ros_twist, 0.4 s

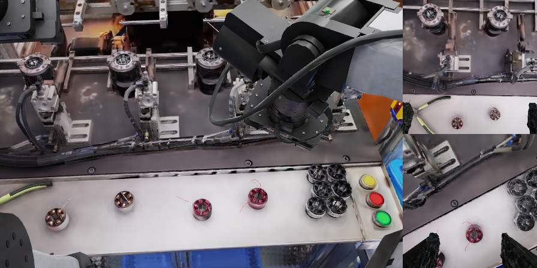R 218 -85 181, 37 -13 -92, -49 -87 -7, 52. L 276 263 320, 50 -1 -87, 0 -100 2, 94. Camera -117 56 622, 60 -3 -80, -6 -100 0

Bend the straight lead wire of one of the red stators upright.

right_twist: {linear: {x: -0.046, y: 0.056, z: -0.095}, angular: {x: 0.02, y: 0.03, z: -0.20}}
right_gripper: {position: 0.048}
left_twist: {linear: {x: 0.000, y: 0.000, z: 0.000}, angular: {x: 0.00, y: 0.00, z: 0.00}}
left_gripper: {position: 0.094}
